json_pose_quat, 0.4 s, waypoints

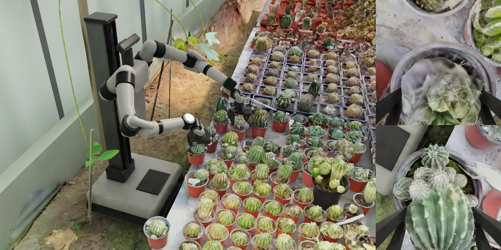R 383 -35 153, -18 31 -93, 87 50 0, 68. L 543 253 150, 15 -19 -97, -77 -64 0, 81. Camera 846 -1447 1299, -29 77 -56, 94 35 0
{"right": {"position": [0.383, -0.035, 0.153], "rotation": [0.159, -0.493, -0.851, -0.091], "gripper": 0.068}, "left": {"position": [0.543, 0.253, 0.150], "rotation": [0.053, 0.899, -0.420, 0.110], "gripper": 0.081}}

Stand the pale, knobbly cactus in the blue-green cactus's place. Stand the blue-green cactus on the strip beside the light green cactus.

{"right": {"position": [0.323, -0.148, 0.150], "rotation": [0.137, -0.643, -0.745, -0.114], "gripper": 0.048}, "left": {"position": [0.537, 0.238, 0.265], "rotation": [0.053, 0.897, -0.425, 0.113], "gripper": 0.058}}
